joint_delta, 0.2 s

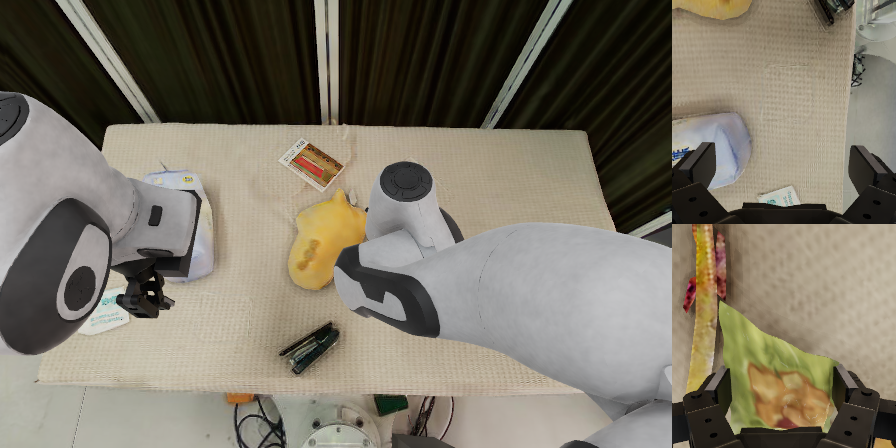R joints 20 16 3 -139 -2 154 104, 450 -58 52, -1 -1 -100, -83 56 0, 63. L joints 1 -40 1 -153 -1 112 45, 328 256 306, -1 -2 -100, -100 -4 1, 85. Camera 192 18 848, 38 3 -93, 8 -100 0

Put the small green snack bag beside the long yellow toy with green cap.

R501509503504501509508499
